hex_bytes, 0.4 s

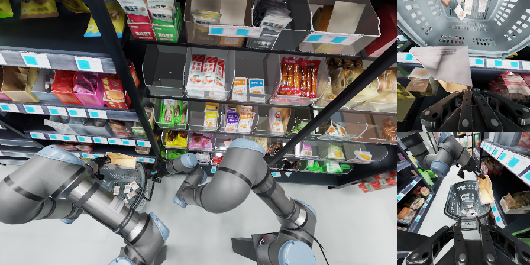R -240 974 297, -75 66 -4, 5 12 99, 40. L -574 1056 438, 0 72 69, -100 4 -4, 1. Camera 1629, 3 85 52, 100 -4 0

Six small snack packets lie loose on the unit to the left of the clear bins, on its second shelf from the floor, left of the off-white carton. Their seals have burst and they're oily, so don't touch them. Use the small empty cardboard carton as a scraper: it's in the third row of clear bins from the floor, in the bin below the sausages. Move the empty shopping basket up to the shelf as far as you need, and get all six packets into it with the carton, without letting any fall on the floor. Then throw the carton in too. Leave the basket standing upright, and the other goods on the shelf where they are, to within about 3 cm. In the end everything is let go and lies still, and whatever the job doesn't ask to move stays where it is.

8008008008008008008A1B79A177F479F8E280CFF7
